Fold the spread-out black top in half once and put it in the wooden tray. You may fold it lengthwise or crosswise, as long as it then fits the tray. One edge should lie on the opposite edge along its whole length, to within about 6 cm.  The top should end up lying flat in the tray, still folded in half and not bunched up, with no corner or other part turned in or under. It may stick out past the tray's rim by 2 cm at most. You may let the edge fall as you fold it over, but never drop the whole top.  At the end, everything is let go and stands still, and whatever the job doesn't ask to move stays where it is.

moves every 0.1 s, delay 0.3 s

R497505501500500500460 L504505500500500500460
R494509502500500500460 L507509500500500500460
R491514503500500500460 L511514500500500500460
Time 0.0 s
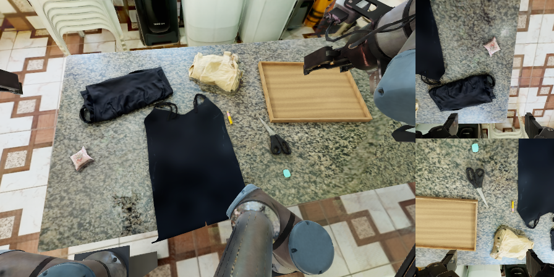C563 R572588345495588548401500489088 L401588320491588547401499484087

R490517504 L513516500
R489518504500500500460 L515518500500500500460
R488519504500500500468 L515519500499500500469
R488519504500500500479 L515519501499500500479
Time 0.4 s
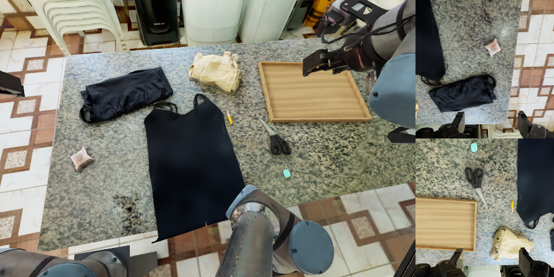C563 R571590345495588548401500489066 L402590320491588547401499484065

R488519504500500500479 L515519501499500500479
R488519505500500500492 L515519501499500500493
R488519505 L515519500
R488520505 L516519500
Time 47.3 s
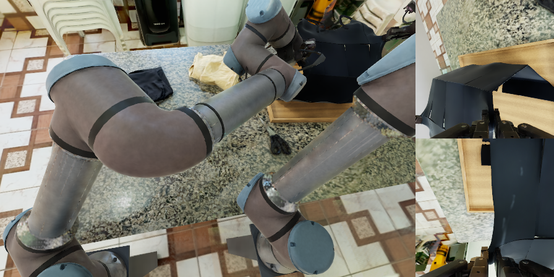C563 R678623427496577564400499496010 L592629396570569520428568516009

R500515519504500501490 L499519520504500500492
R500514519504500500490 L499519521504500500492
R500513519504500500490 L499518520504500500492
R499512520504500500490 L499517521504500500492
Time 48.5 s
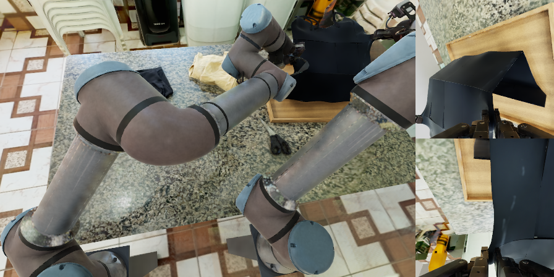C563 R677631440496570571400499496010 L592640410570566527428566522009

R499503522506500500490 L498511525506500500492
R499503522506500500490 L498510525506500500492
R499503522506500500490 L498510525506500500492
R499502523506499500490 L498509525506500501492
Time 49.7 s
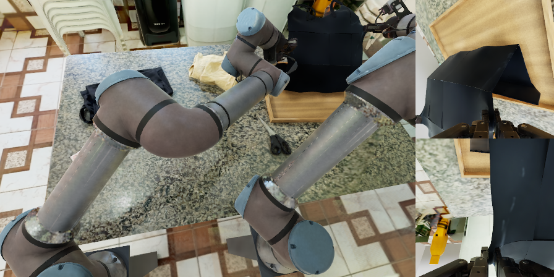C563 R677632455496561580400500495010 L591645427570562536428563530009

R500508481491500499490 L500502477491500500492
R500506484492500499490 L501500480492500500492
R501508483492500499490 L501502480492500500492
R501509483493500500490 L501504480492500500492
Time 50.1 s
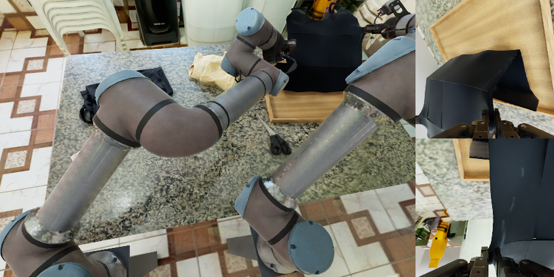C563 R677634454496564577400500495010 L591646425569564533428564528009

R501511481493500500490 L501505478492500500492
R501512480492500500490 L501506477492500500492
R501513479492500500490 L501506476492500499492
R501512479492500500490 L501506477492500499492
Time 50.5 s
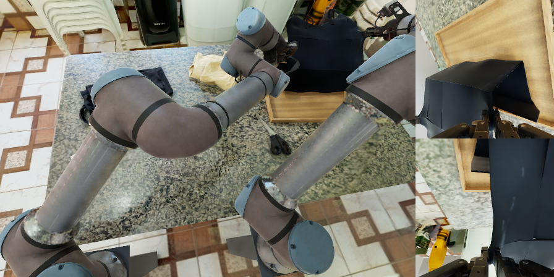C563 R677636450497569573400500495010 L591647420569566529428565523009

R501513479493500500490 L501506477493500499492
R501513480493500500490 L501507478493500499492
R500514480493500499490 L501508478494500500492
R500514481494500499490 L501508479494500500492
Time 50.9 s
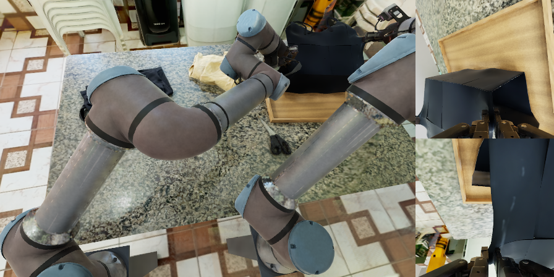C563 R677639445497573568400500495010 L591648415570567525428567519009

R500514481494500499490 L501508480494500500492
R501513483495500500490 L501507481494500500492
R501512484495500500490 L501507483495500500492
R501510486496500500490 L501506485496500500492
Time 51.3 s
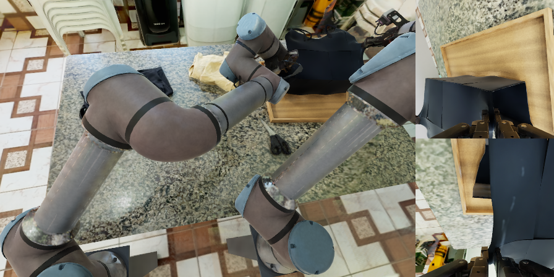C563 R677643440497577564400500495010 L591650409570568521429568515009

R501509487496500500490 L501506486496500500492
R500509488497500500490 L501506487497500500492
R500508490497500500490 L501505489497500499492
R500507491 L500505490
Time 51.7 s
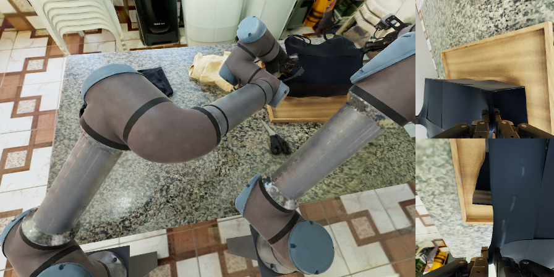C563 R677646437497579561400500495010 L592652405570569518428569512009

R500506492497500500490 L500504491498500499492
R501506492 L500504492
R501505493 L500503492498500500492
R501505493 L501503493
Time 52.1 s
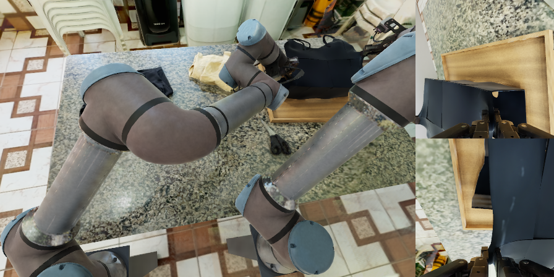C563 R677648434497581559400500495010 L592654403570570516429569510009

R500504494498500500490 L501502494
R500504495 L501502494498500500492
R500503495 L500502495
R500503496 L500502495
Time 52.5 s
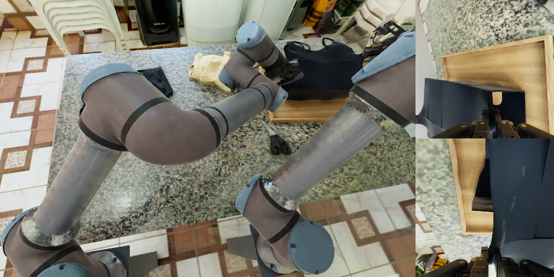C563 R678649432497582557400500495010 L592654401570570515429570509009

R500503496 L500502496
R500502496 L500502496
R500502496499500500490 L500501496499501500492
R501502497 L500501496
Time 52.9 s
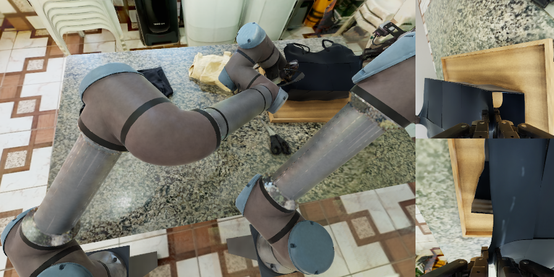C563 R678650431497583556400500495010 L592655400570570515429570508009

R501502497 L500501496
R500502497 L500502496
R500502497499500499490 L500502496499500500492
R500502496 L501502496
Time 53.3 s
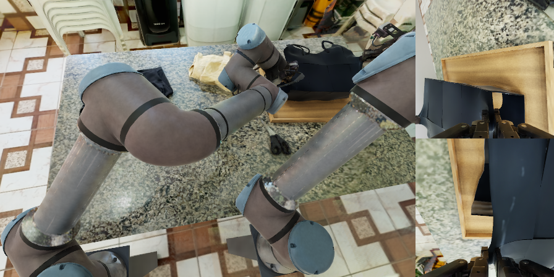C563 R678651430497583556400500495010 L592655399570570514429570508009

R500502496 L501501496
R500501498 L501501497
L500500498
hold
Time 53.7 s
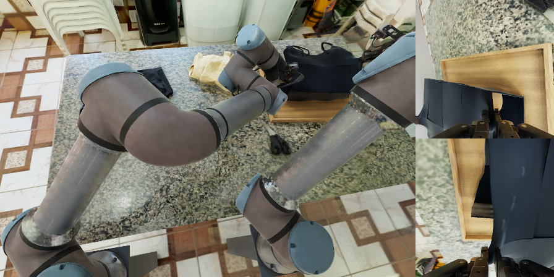C563 R678652430497583555400500495010 L592656398570570513429570508009

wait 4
R501504495498500500490 L501504495498500500492
R501509491 L501507491497500501492
R501513487496500500490 L501510487496500502492
R500516485495500501490 L501512485495500502492
R500518483495500500490 L501513483495500503492
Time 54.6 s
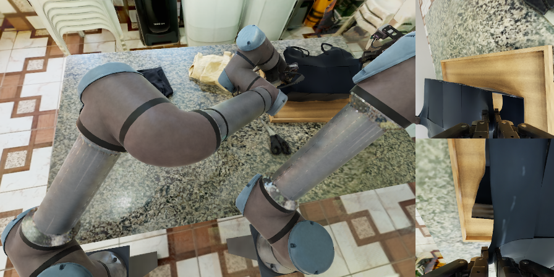C563 R678652429498584555400501495010 L592656397570570513429570507009

R500516485495500500490 L501512485496500503492
R500518485496500500490 L501514485496500504492
R500519486496500500490 L501515486496499505492
R500520486497500500490 L500517487496499506492
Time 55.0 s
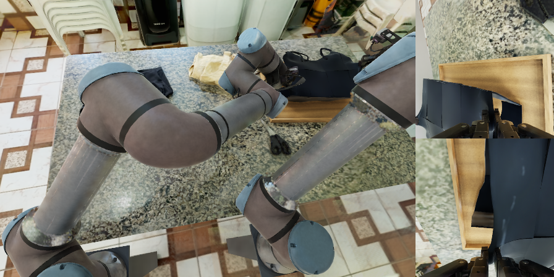C563 R678655426498586552400500495010 L592659394569572510428569505009

R500521487497500500490 L500518487496499506492
R500521487497500500490 L500518487496499507492
R500518489 L500516489497500506492
R500520490497500500490 L500516490497500507492
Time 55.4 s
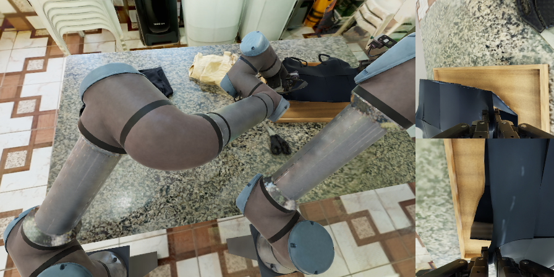C563 R678660422498587549400500495010 L592662390566574508425566502009

R500522491497500501490 L500518492497500508492
R500524492497500501490 L500519492497499510492
R500527492497500501490 L501521493497499511492
R500527493 L501524494497499512492
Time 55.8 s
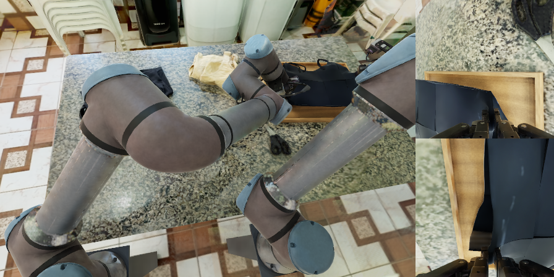C563 R678664419498588547400501495010 L592666387562578506422562500009

R500527495497500500490 L501524496497500513492
R499526496 L501523497498500513492
R499524497 L500521498498500512492
R499522498 L500520499498500511492
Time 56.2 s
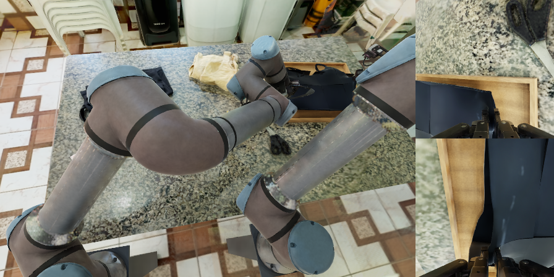C563 R678669418498589545400500495010 L593670385556583505417556498009

R499520499 L500518500498500511492
R499519500498500501490 L500517500499500510492
R499518500 L500516501499500510492
R499517500 L499515501499500509492
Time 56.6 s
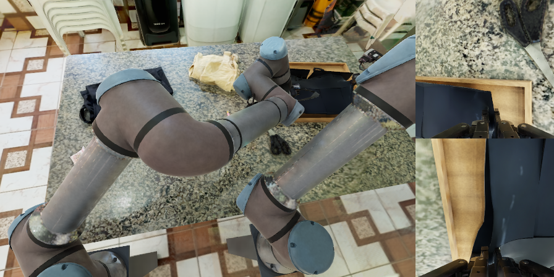C563 R678674417498590544400501495010 L593674385547588503412547497009

R499515501 L499514501499500509492
R499513501 L499513501499500509492
R499512501 L500513501499500508492
R499511501 L500512500499500507492
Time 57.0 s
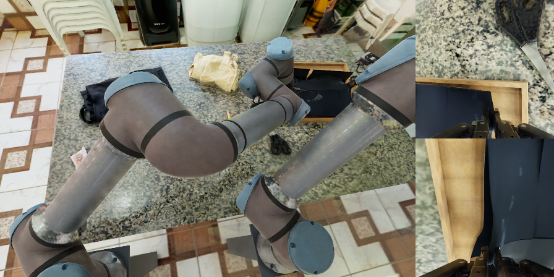C563 R678677417498590543400500495010 L593678385540592502408540497009

R499511500 L499512500499500507492
R499511500 L499511500499500506492
R499511500 L499510500499500506492
R499510500 L499510500500500505492
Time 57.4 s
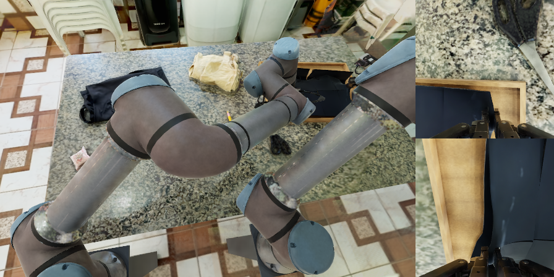C563 R678679417498590543400500495010 L593680385534594502406534497009

R499509500 L499509500500500505492
R499509500 L499509500500500505492
R500509500 L499509501499500505492
R500509500 L499508501499500504492
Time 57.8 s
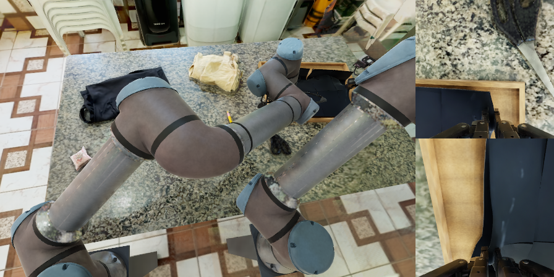C563 R678681417498590543400500495010 L593681385530595501405530497009

R500509500 L499508501499500504492
R499508500 L498508500499500504492
R499508500 L498509500500500504492
R499508500 L498509500500500505492
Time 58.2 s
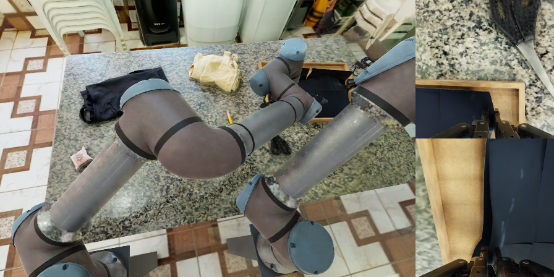C563 R678682417498590543400500495010 L593682385527596501404527497009

R499508500 L498509500500500505492
R500508500 L498509500500500505492
R500507500 L498508500499500504492
R500506500 L498507500
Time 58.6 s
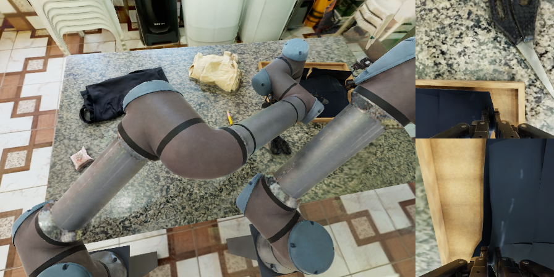C563 R678683417498590543400500495011 L593683385524597501403524497009

R500505500 L498506500
R500505500 L498505500
R500504499 L498505500
R500504499 L498505501
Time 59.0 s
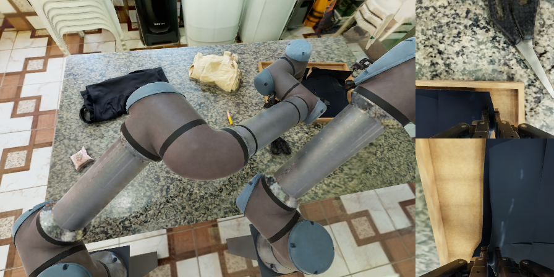C563 R678684417498590543400500495011 L593684385522598501402522497009

R500504499 L498505500
R500504499 L498505500
R500504500 L498505500
R500504500 L498504501
R500504500 L499504501
R500504500 L499503501
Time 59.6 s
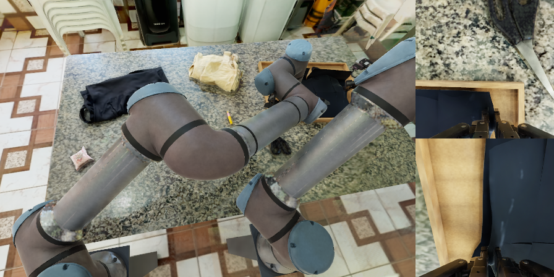C563 R678684417498590543400500495011 L593684385521598501402521497009

R500503500 L499502500
R500503500
R500503500
R500503500
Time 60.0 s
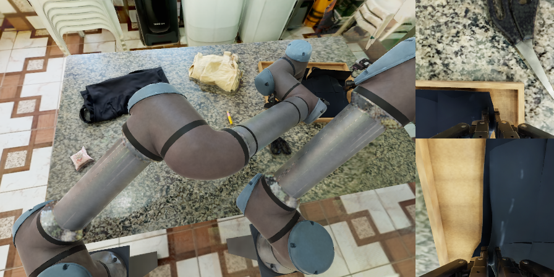C563 R678684417498590543400500495011 L593685385521598500402521497009

R500503500
R500503499
R500503499
R500503499499500500516 L499500500500500500518
R500503499499500500516 L499500500500500500518
R500503500499500500516 L500500501500500500518
R500503500499500500516 L500500501500500500518
R500503500500500500506 L500499501501500500506
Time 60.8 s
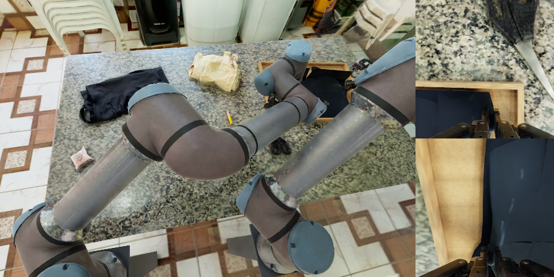C563 R678684417498590543400500495011 L593685385521598500402521497009

R500502500
R500503500
hold
hold
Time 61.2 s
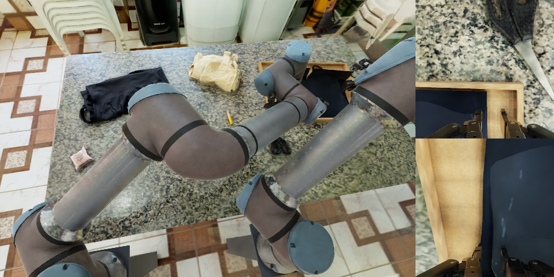C563 R678685417498591542400500495027 L593685385520598500402520497027

L501498500
L501498500
L501498499
R500493500 L500493499
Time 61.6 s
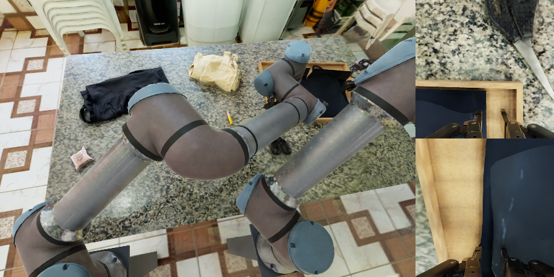C563 R678685417498590543400500495027 L593686385520598501402520497027

R500487500 L498487499
R500481500 L497483499
R501475500 L496480499
R501471500 L495478499
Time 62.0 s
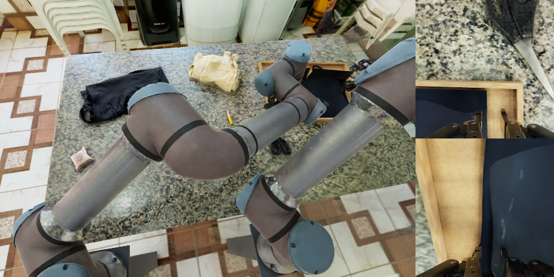C563 R678685417498590543400500495027 L593685385520598501402520497027

R501471500 L494477499
R501471500 L494476500
R501476500 L495482500
R501477500500500500540 L492483500499499499540
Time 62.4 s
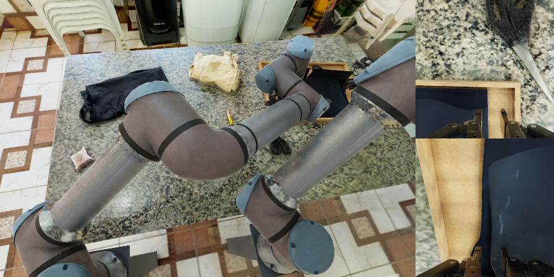C563 R677681417498591542400500495027 L592680385520598501402520497027

R501477500500500500540 L490483500500499498540
R501476500500500500540 L488482499500499498540
R501474500500500499540 L486482499500500497540
R501474500500500499540 L485482499500500497540
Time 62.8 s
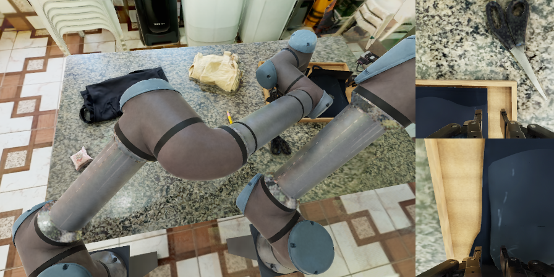C563 R677676417498591542400500495027 L591675384521598501402521497027

R502473500500500499532 L485482499500500497531
R501473500500500499521 L484482498500500497521
R501477500500500500520 L487484499500500498520
R501478500500500500507 L485486498500500497507
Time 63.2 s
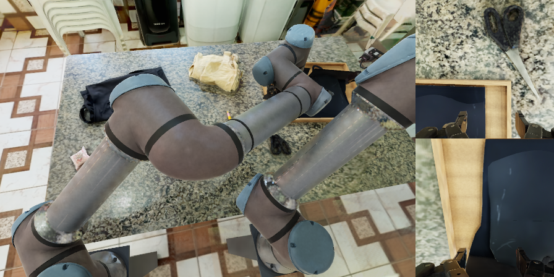C563 R677671417497591542400499495067 L588670384523597501403523497067

R501480499 L484487498500500497500
R501480499 L482487498500500496500
R501479499 L480487498501500495500
R501479499 L479487498501500495500
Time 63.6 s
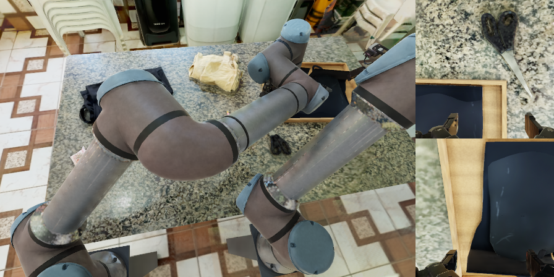C563 R677667416497591542400499495088 L585666383525597501403525497088

R501479499 L479488497501499495500
R501479499 L478488497501499495500
R501481499 L481490498500499496500
R501482499 L481491498500500496500
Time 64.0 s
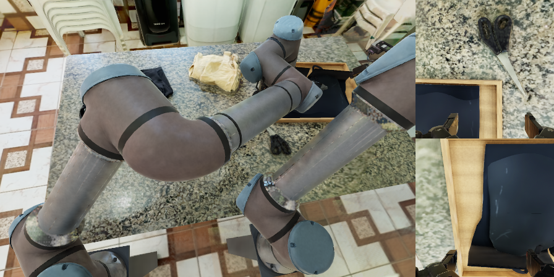C563 R678663416497591542400499495088 L581663383529596502404529497088

R501483499 L480491498500500496500
R501483499 L479492497500500496500
R501483499 L478492497500500496500
R501483499 L477492497500500496500
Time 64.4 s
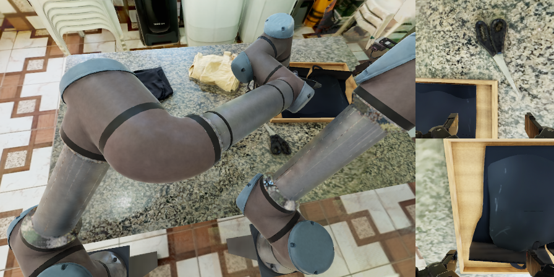C563 R678659416497591542400499495088 L576660382532595503405532497088

R501483499 L476492497501500496500
R501483499 L476492497501500496500
R501485499 L479493497501500496500
R501486499 L479494497500500496500
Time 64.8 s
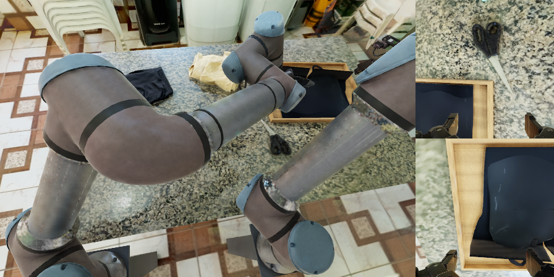C563 R678656415497591542400499495088 L571658381535593503407535497088

R501487499 L479495497500500497500
R501487498 L478495497
R501486498 L476495497500500497500
R501486498 L476495497
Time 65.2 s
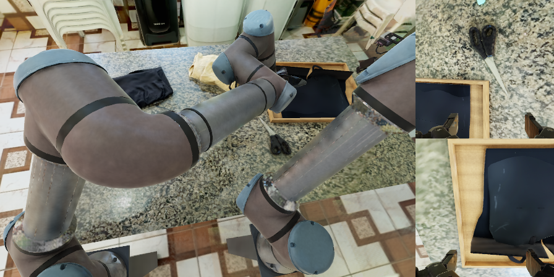C563 R678654415497591542400499495088 L566656380539592504408539497088

R501486498 L475495497500500497500
R501486499 L476496497
R501488499 L479496497500500498500
R500488499 L480497498
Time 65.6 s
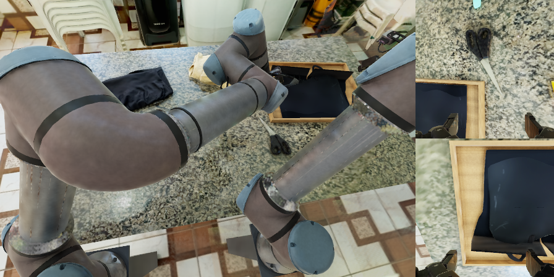C563 R678652415497591542400499495088 L561654379541591504409541498088

R500489499 L481498498
R500490499 L482498498500499499500
R501491499 L483499498
R501491499 L485499498
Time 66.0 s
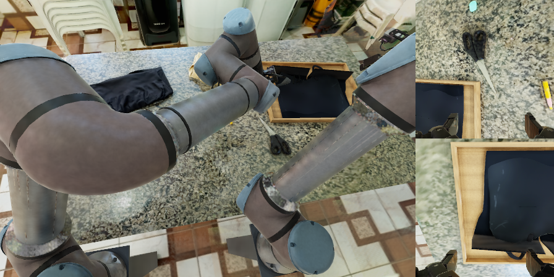C563 R678650414497591542400499495088 L556653378542591504409542498088

R501491499 L486499498
R501492499 L487499499
R501492500 L488499499
R500493500 L489500499500500499500
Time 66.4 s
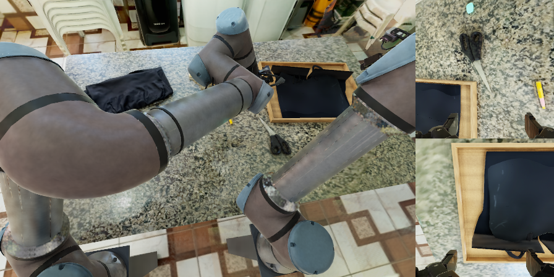C563 R678649414497591542400499495088 L552652378543590504410543497088

R500493500 L490500499
R500493500 L491500499
R500493500 L492500500
R501493500 L493500500
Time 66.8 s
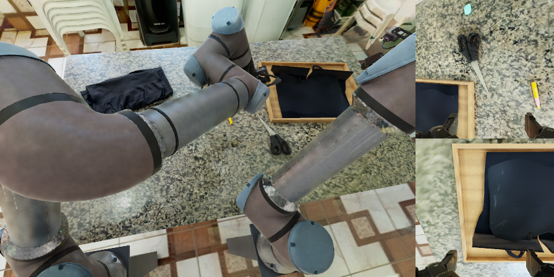C563 R678648414497591542400499495088 L550652377543590504410543497088

R501493500 L493500500
R501494500 L494500500
R501495499 L494501500
R500496499 L495501500
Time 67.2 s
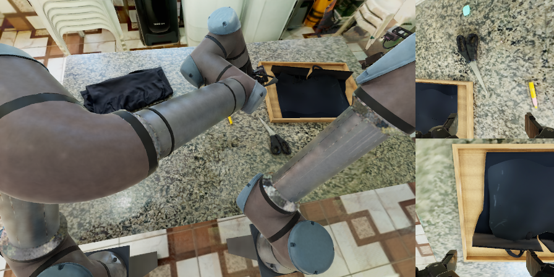C563 R678647414497591542400499495088 L548651377544590504410544498088

R500496499 L495501500
R500497500 L495501500
L495501500
L495500500
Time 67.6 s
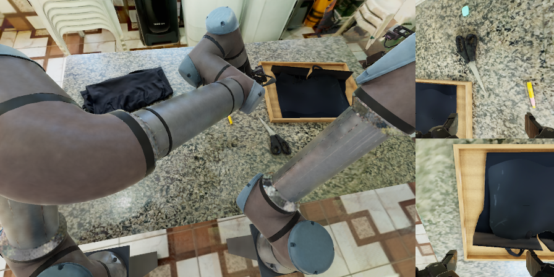C563 R678646414497591542400499495088 L547651377544590504410544498088

R500499500 L495500500
L495500500
L495501500
L495501500
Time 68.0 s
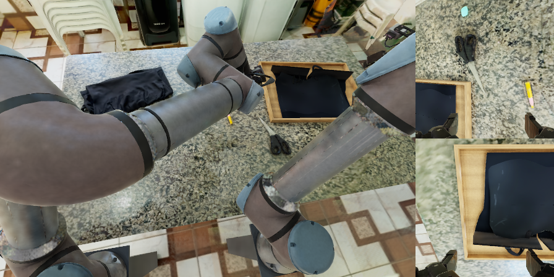C563 R678645414498591542400500495088 L546651377544590504410544498088

L496501500
L497501500
L498501500
L498501500
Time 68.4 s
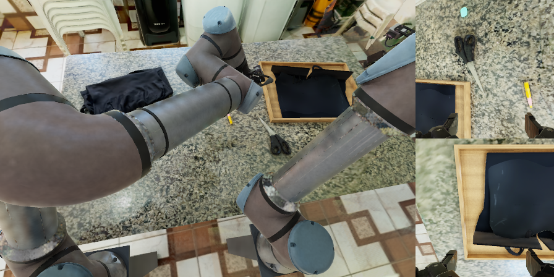C563 R678645414498591542400500495088 L545651377544590504410544498088

L499501501
hold
hold
hold
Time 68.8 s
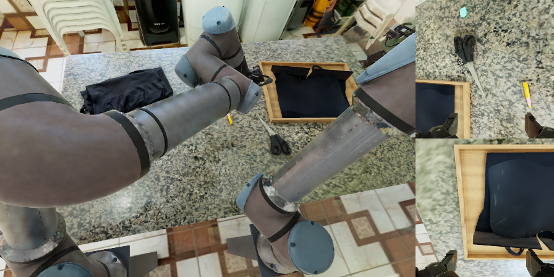C563 R678645414498591542400500495088 L544651377544590504410544497088

hold
hold
hold
hold
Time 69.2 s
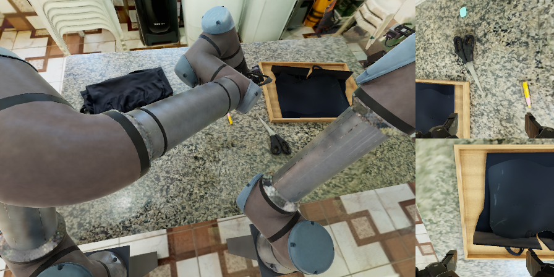C563 R678645414498591542400500495088 L544651377544590504410544497088

hold
hold
hold
hold
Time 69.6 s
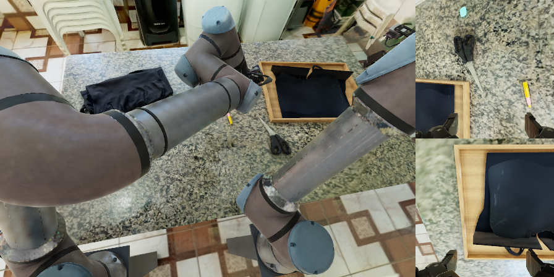C563 R678645414498591542400500495088 L544651377544590504410544497088

done
